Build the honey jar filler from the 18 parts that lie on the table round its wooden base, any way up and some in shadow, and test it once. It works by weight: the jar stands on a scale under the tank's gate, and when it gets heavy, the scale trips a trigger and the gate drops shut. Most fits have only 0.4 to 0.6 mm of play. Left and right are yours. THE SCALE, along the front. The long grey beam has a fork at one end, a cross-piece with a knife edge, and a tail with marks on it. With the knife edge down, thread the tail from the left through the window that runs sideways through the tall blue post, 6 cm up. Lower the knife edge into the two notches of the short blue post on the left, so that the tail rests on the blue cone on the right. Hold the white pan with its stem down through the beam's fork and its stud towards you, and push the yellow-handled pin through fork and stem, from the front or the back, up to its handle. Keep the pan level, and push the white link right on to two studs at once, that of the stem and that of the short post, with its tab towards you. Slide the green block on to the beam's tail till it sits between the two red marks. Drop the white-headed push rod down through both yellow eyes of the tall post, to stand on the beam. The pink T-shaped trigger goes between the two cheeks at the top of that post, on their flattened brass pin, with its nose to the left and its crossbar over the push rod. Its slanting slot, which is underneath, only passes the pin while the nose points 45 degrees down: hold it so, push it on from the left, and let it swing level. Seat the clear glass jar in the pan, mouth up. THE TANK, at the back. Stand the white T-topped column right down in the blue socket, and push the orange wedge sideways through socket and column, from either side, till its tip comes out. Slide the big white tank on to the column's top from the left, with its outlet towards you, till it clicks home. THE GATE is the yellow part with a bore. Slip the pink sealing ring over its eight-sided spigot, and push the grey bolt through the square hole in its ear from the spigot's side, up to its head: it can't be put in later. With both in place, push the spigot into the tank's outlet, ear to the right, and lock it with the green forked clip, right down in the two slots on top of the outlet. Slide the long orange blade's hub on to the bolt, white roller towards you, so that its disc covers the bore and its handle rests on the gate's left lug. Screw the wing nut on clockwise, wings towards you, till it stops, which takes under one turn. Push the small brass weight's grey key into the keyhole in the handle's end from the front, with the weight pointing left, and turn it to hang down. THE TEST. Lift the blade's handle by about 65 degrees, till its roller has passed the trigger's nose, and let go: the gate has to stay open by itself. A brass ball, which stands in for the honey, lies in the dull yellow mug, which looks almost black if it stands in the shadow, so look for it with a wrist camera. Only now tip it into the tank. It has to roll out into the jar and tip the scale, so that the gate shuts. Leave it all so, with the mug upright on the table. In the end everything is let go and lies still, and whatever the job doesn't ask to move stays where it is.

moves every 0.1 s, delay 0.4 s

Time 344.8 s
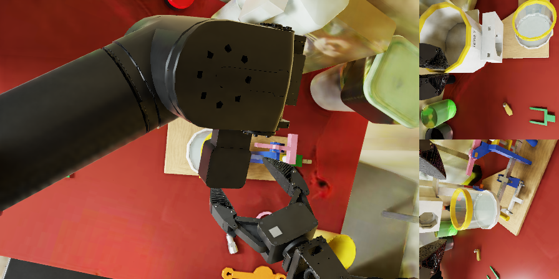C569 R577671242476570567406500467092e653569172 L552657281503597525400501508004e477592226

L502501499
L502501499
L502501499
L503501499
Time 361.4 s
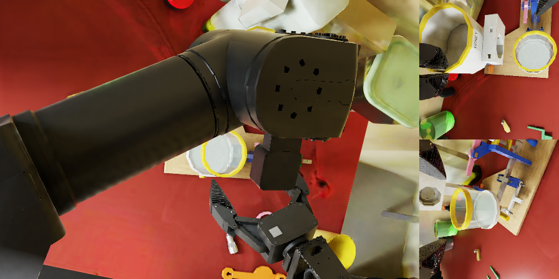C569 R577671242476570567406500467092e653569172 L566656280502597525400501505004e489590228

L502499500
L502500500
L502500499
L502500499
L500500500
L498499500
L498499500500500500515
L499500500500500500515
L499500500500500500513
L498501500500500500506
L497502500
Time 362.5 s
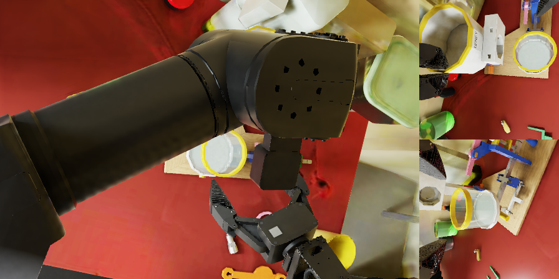C569 R577671242476570567406500467092e653569172 L567656280503597525400502505009e489590228

L497502500
L498502500
L498501500
L498494498
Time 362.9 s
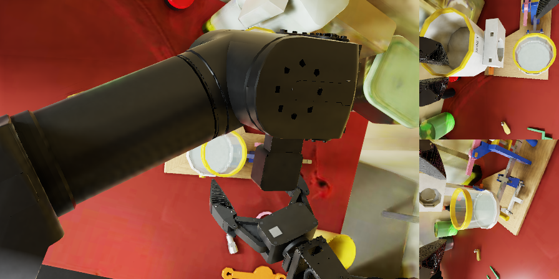C569 R577671242476570567406500467092e653569172 L567655280504597525400502505018e488590228

L498487496
L500465495500500500517
L500448494501500500517
L502461498502501499513
L503485499501501499505
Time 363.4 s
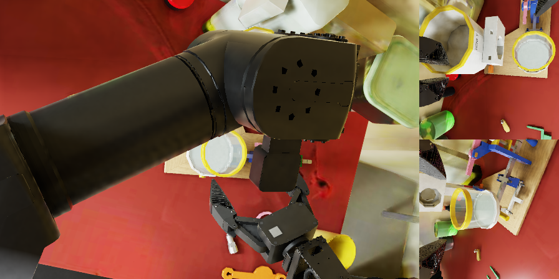C569 R577671242476570567406500467092e653569172 L566654279503597525400501505018e488588228

hold
hold
hold
hold
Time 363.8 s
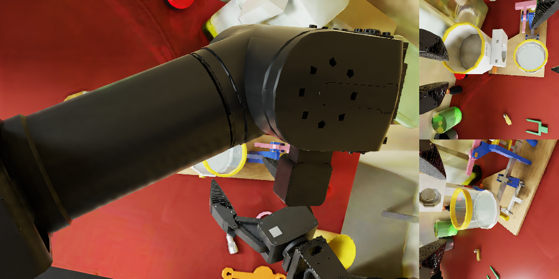C569 R577671242476570567406500467092e653569172 L566641278503597526400502505034e487585227

L484512509499494502500e495506500
L439544530497479506500e479520499
L372585546495461513500e458538495
L400566529495471511500e468529495
L366579512494466516500e461533488
L411549506498477510500e474521491
L339577486494463521500e456531480
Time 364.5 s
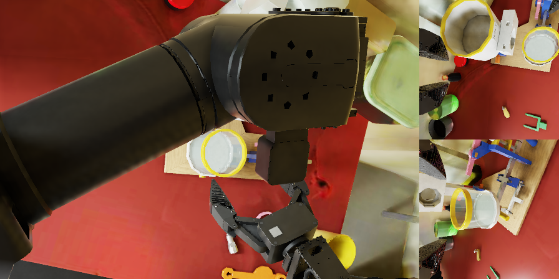C569 R577671242476570567406500467092e653569172 L543656289489597522403494478034e481590226

L398545487497477514500e474519487
L338560457495467523500e458526474
L401532471498480515500e474515483
L357535441495473523500e465517474
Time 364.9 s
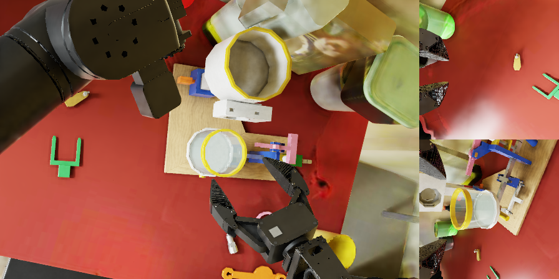C569 R577671242476570567406500467092e653569172 L490684290460592505427471439034e465603221

L362520435497474525500e467514472
L394514445496481519500e474509478
L449504469498491510500e487504488
L484500491500497504500e496501496
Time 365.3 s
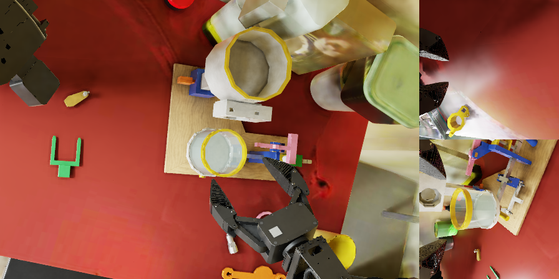C569 R577671242476570567406500467092e653569172 L439698274438577484463453420034e453609213

L489500493
hold
hold
hold
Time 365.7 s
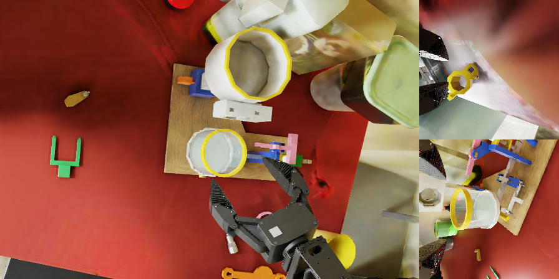C569 R577671242476570567406500467092e653569172 L417701262431567472482447417034e448612208

L497505499
L493510498
L491513496501500500500
L491513495
L491512495
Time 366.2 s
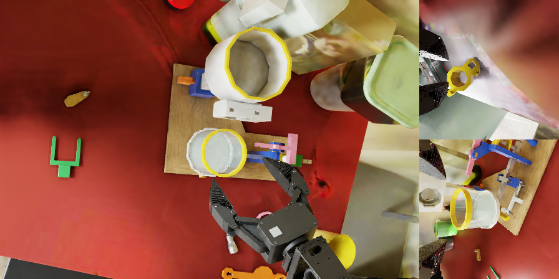C569 R577671242476570567406500467092e653569172 L416702262431567472482447417034e448612208

L493509496
L493509497
L492510497
L489511495
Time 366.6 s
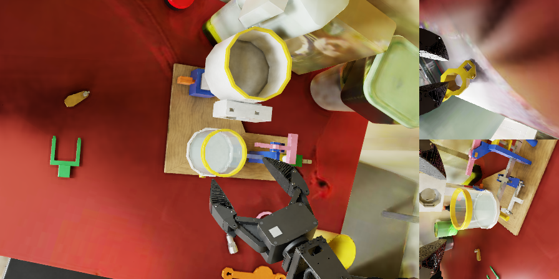C569 R577671242476570567406500467092e653569172 L413706261431567473482448416034e448614208

L492508496
L495505497
L496505498
L497504499500500500466
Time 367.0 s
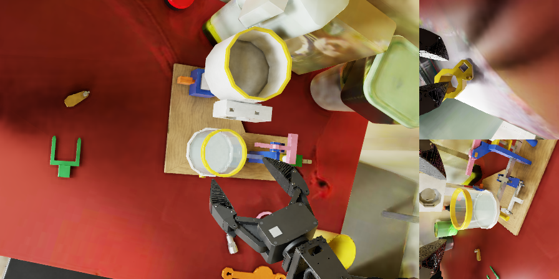C569 R577671242476570567406500467092e653569172 L409710259431567473482448416034e448615207

L499502499500500500466e501496502
L501501500500500500475e501496502
L500499501500501500490
L500500501500500500490
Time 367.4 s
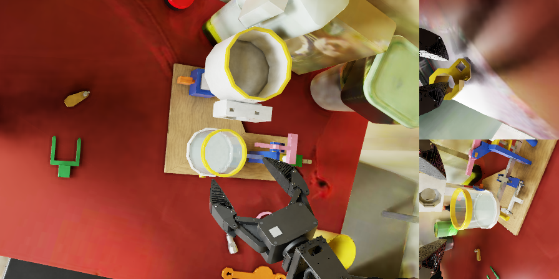C569 R577671242476570567406500467092e653569172 L408711259431567473483448416026e448616207

L500499501501500500490
L500494500
L500488500
L499471501
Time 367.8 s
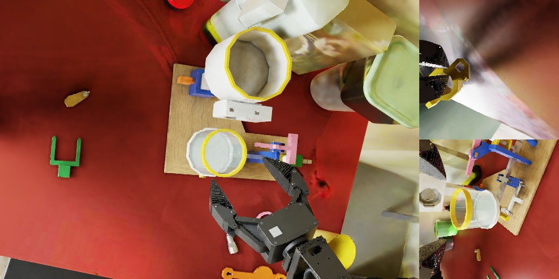C569 R577671242476570567406500467092e653569172 L408711259431567473483448416011e448615208

L500457501
L500447502
L501443502
L501465503
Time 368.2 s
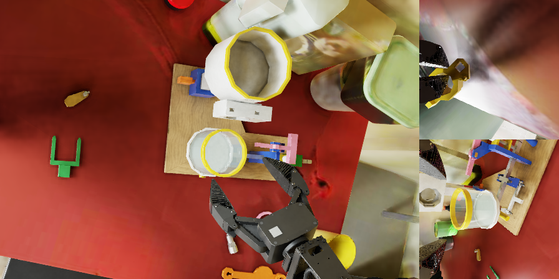C569 R577671242476570567406500467092e653569172 L408703258431566472483447417011e444611205

L501488503
hold
hold
hold
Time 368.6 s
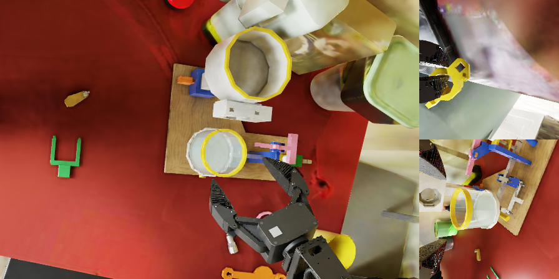C569 R577671242476570567406500467092e653569172 L408687259431567473483448416011e439605201

R503509496497499498500e498499501
R512533484490495494500e490495506
R529560468480492489500e480489511
R552573453471493484500e471485514
R569565446468496483500e466483514
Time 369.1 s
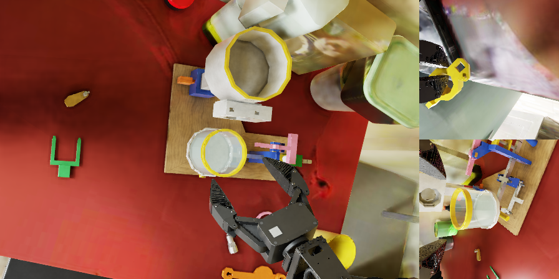C569 R577674240476573564407501464092e650568173 L408687259431567473483449416011e439604200

R577546446469500485500e464483512
R575526451472505487500e466485509
R561508464479507490500e472488506
R539500481488505494500e482492503
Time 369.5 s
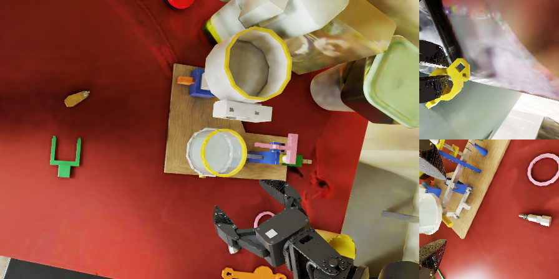C569 R593698222485594532410501455092e642564177 L408687259431567473483449416011e439604200

R519499495496503497500e492496501
R507500500
R503500500
R503500500
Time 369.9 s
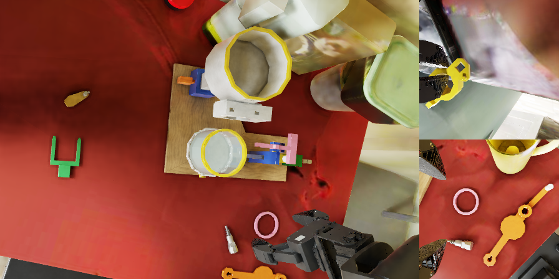C569 R615704205498600501408498461092e632559180 L408687259431567473483449416011e439604200

R503500500
hold
hold
hold
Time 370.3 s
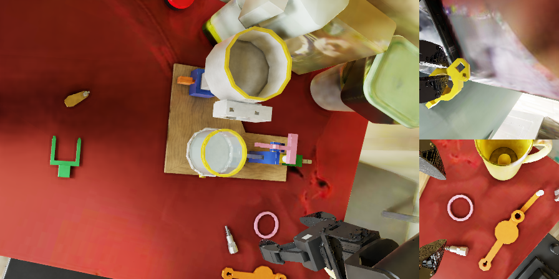C569 R616704205499600501407499463092e631559180 L408687259431567473483448416011e439604200

hold
R500506500500500500488
R500512500500500500488
R500513498499500500489e518517502
R500513498499500500495e524520500
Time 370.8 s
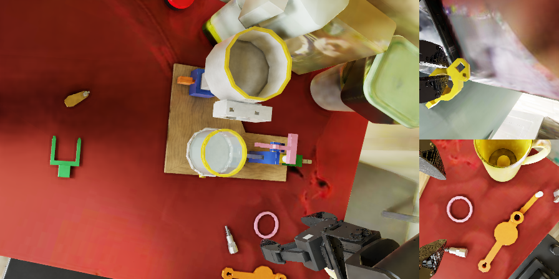C569 R617704205499600501407499463092e631560180 L408687259431567473483448416011e439604200

R493514501
R493512501
R495512501e517519500
R496514502e521523498
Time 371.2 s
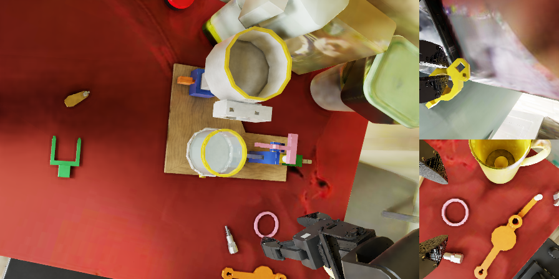C569 R619709205500600500407500463080e634564181 L408687259431567473483448416011e439604200

R493516501
R493511501
R495508501
R496506502e513515497
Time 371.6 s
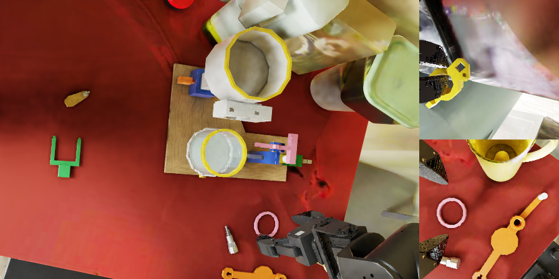C569 R618715205500600500407500463080e640571181 L408687259431567473483448416011e439604200

R496504501500499500460e513513496
R493501502501500501460
R493499502501500501460
R495499501500500501460
